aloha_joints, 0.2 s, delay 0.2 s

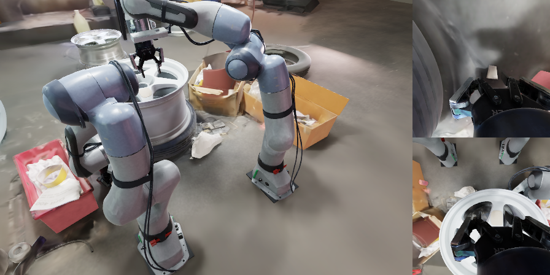R joints 44 19 -10 -61 9 70 37, 445 73 479, -20 -2 -98, 0 100 -2, 70. L joints 13 6 0 -159 1 165 -29, 369 387 20, -1 0 -100, -67 74 0, 55. Camera -443 348 922, 63 -39 -67, -53 -85 0
[0.235, 0.100, -0.002, -2.778, 0.011, 2.885, -0.512, 0.63, 0.759, 0.327, -0.170, -1.062, 0.159, 1.214, 0.645, 0.79]

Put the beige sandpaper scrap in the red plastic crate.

[0.239, 0.114, -0.005, -2.784, 0.011, 2.904, -0.495, 0.63, 0.759, 0.327, -0.170, -1.062, 0.159, 1.214, 0.645, 0.79]
